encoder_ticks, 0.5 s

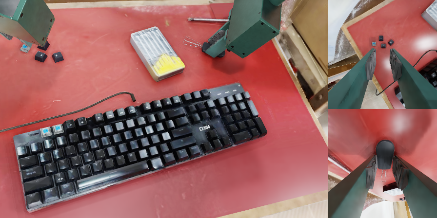R joints -58 95 108 -54 4 74 118, 551 -164 20, 15 28 -95, -88 47 0, 26. L joints 46 84 -54 -73 -23 84 -18, 534 213 103, 34 -20 -92, -50 -87 0, 25. Camera 169 145 509, 43 -28 -86, -23 -95 19
1388,3127,3274,1435,2095,2893,3396,26,2576,3003,1434,1217,1789,2999,1840,25

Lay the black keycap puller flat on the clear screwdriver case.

1387,3134,3268,1367,2089,2956,3410,18,2576,3003,1434,1217,1789,2999,1840,24
